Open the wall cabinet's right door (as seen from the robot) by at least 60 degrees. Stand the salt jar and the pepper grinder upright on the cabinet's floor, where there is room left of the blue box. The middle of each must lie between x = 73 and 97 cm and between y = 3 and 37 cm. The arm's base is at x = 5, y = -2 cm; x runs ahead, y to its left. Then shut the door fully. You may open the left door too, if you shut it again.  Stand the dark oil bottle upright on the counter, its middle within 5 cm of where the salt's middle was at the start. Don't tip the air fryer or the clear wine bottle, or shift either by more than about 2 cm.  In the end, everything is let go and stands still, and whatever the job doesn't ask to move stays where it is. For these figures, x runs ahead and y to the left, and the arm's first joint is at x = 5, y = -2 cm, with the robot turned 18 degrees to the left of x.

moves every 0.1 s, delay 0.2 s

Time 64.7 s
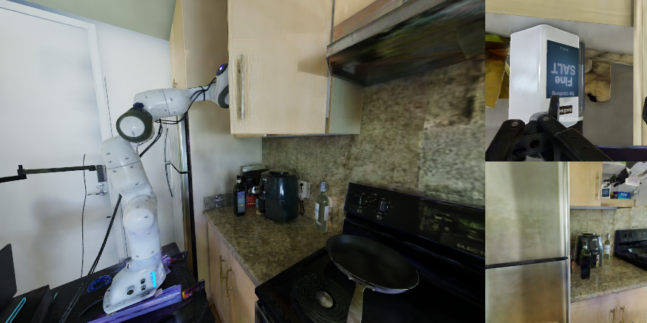C508 R538455486564540566428500570075e399486403

R451575516488478509500
R453576515488479508500
R454576513489479507500
R456576512489479506500
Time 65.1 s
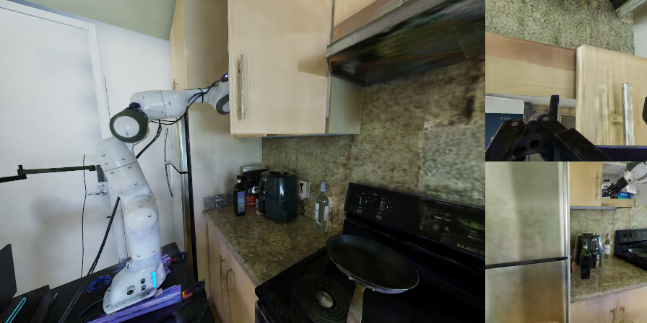C508 R528473493547552572416501554075e396486400

R456576511490479506500
R458576509491480505500
R460576509492480504500
R462577507494481503505
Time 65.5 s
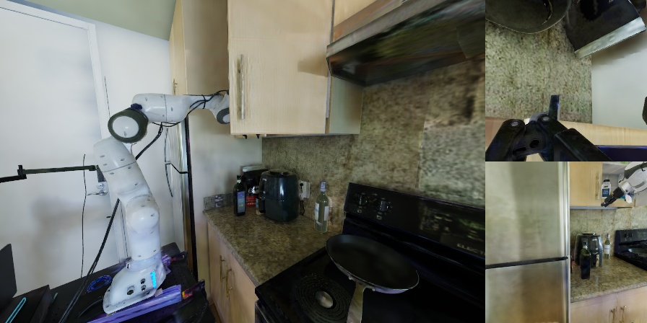C508 R516498500526563573406501533075e395486399

R463577507495481503505
R466578505496482502505
R468578505497482502500
R472579504498483502500
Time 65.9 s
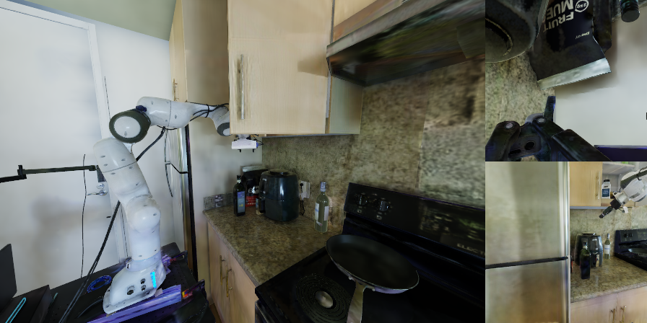C508 R507521505511568573401501514081e396486398

R475579504499484501500
R479577503501485501505
R482574503502486501505
R487559501503489501500
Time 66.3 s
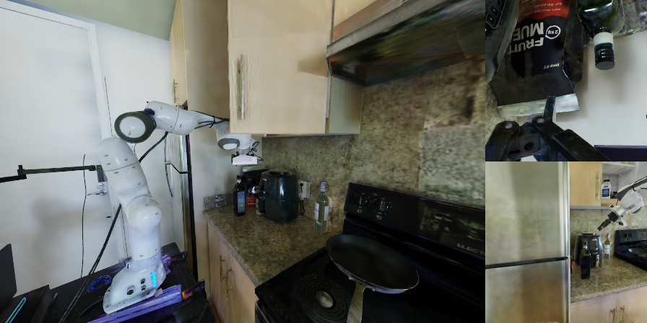C508 R500544508497569572400500496082e399486400

R490546499503492501500
R493526498502496501500
R494511497
R494502497
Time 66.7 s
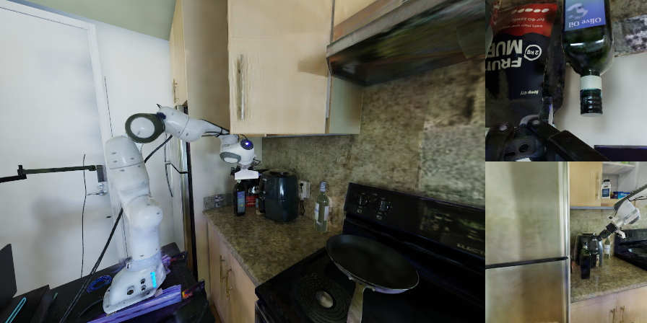C508 R497562510489567573401500484087e404486404

R494498496
R494498496
R494498496
R494499496
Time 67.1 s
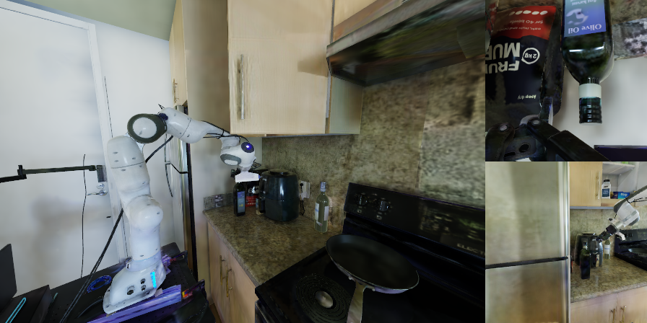C508 R497564510488567574401501483087e405486405

R494499497
R496499498
R497499499
hold
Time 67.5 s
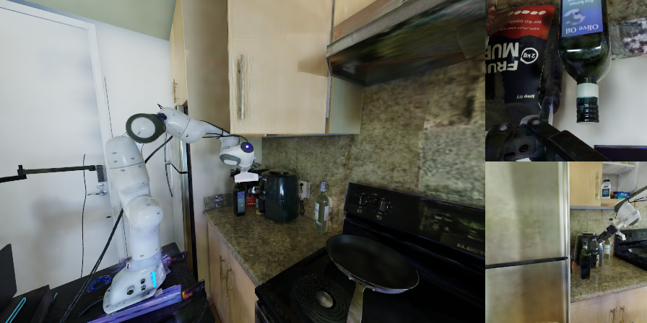C508 R496564509488566574401500483087e404486404

hold
hold
hold
R500505509
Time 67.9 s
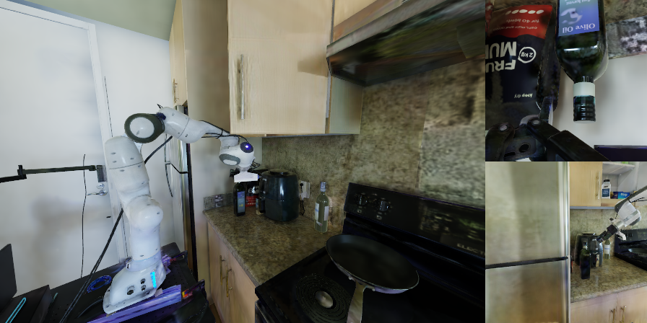C508 R495564509487566574401500483087e404486403

R499508517
R498515530
R499521540
R503520538
R506521541
R508519539
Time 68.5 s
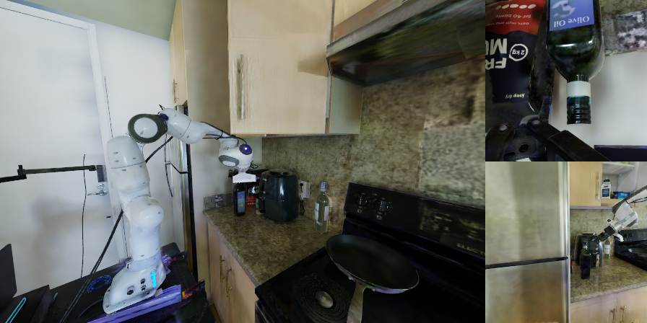C508 R492566515485565574402498482087e405486406

R510515532
R510514530
R510512527
R509511526
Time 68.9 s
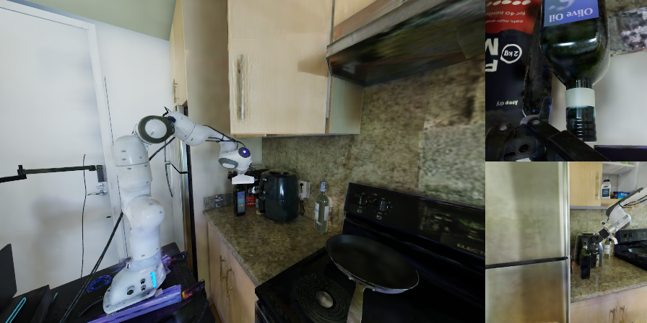C508 R490571523485566574402497482087e408487411

R509510524500501497500
R509508519500501497500
R510508517500501497500
R510507515500501497500
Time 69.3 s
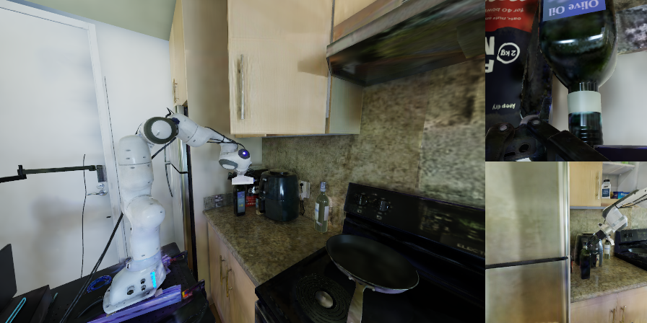C508 R490573529485566574402497483087e410488415

R510507516500500497500
R509508517500500497500
R509508517500501496500
R509508515500501496500
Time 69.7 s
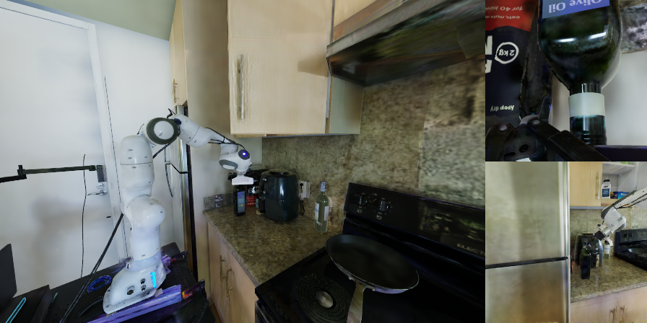C508 R490574531485566574402497483087e411488416

R509507513500501496500
R509505510500500497500
R510504509500500497500
R510504508500500497500
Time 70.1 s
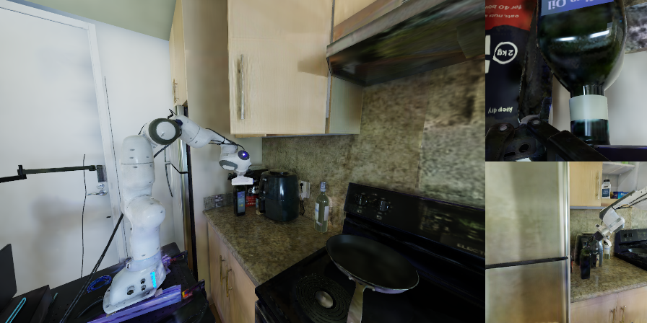C508 R489576533485566574402497483087e412489418

R510504508500500497500
R509504507500500497500
R506503505
R504502502
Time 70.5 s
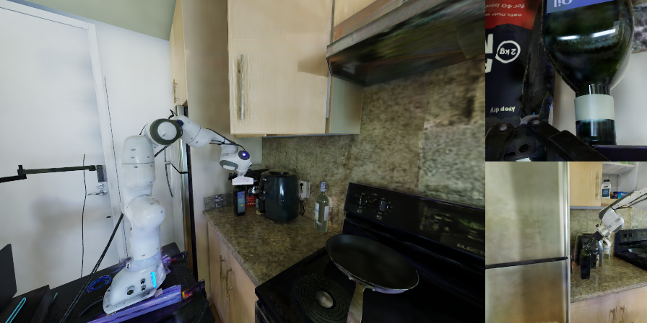C508 R490576534485566574402498483087e412489419

R502500500
R501499498
R500498497
R499498498
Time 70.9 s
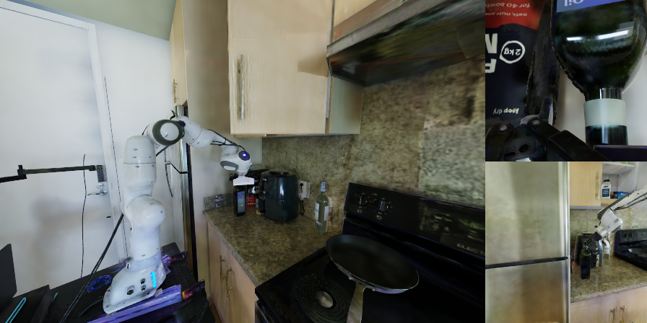C508 R492577536487566574402499483087e413490420

R498498498
R497498499
R497498499
R498498499
R498498498
R498499498
R498499498
R498500498
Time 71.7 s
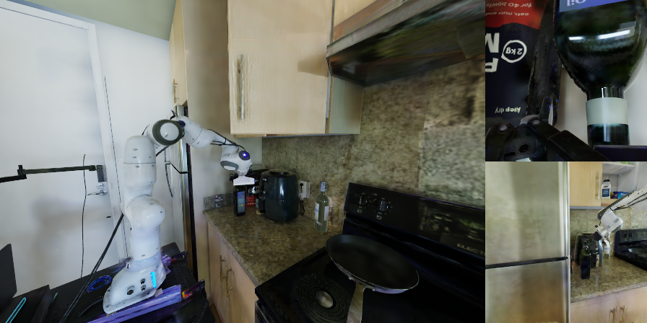C508 R492577536487566574401500483087e413490420

R498501498
R498501498
R498502498
R498501498
hold
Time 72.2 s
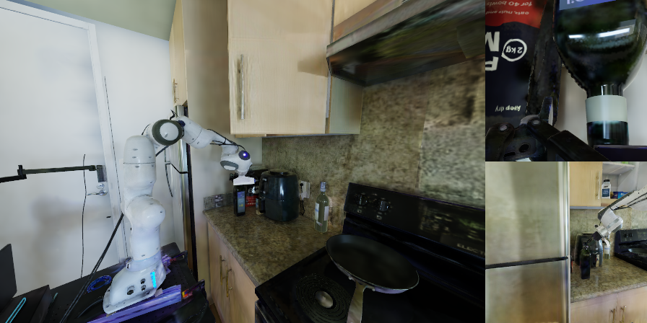C508 R492576536487566574401500483087e413490420

hold
hold
hold
hold
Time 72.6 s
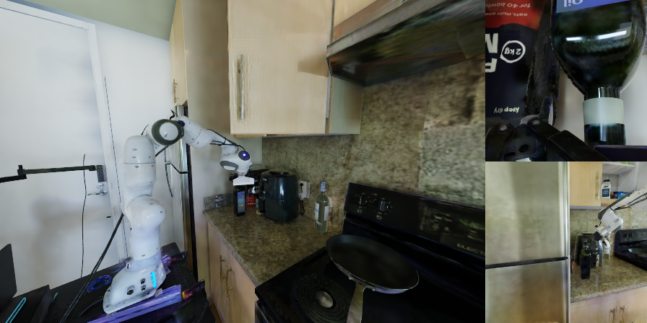C508 R492577535487566574401500483087e413490420

hold
R501500500500500500460
R501500500500500500460
R500500501500500500460
R500500501500500500460
R500500501500500500460
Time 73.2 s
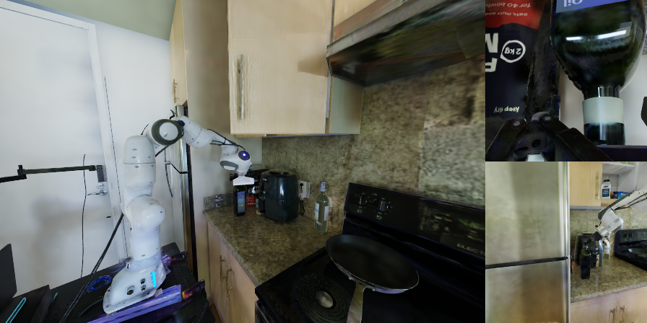C508 R492576535487566574401500483069e413490420

R500500501500500500460
R500500501500500500460
R500500501500500500465
R500501501499500500469
